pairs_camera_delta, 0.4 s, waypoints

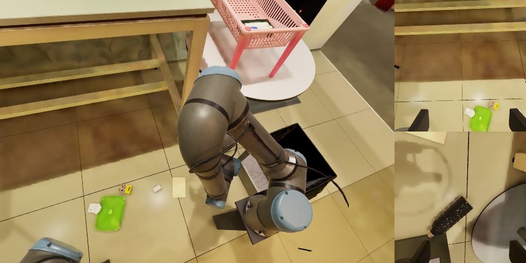R 50 154 1045, 5 17 98, -32 -93 18, 87. L -569 25 278, -30 0 95, 93 -22 29, 88. Camera 1394, 15 -47 -87

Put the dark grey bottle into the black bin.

R: position x=-33 y=+33 z=+2 rotation rx=+3.8 ry=-2.7 rz=-12.3 grip=+1 | L: grip=+1
